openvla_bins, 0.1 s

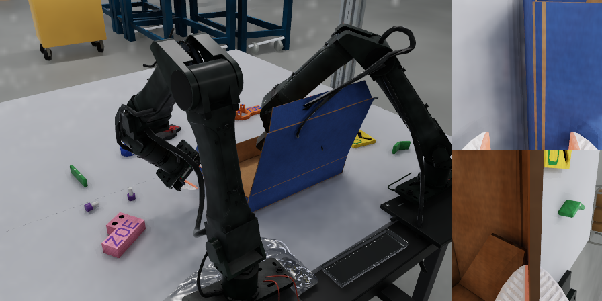R 290 -14 1097, 72 24 65, 46 -87 -19, 2. L -63 64 982, 56 42 71, 63 -78 -4, 47. Camera 625, 0 -86 -51

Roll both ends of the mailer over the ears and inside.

128 128 128 128 128 128 1 132 127 130 127 128 129 135
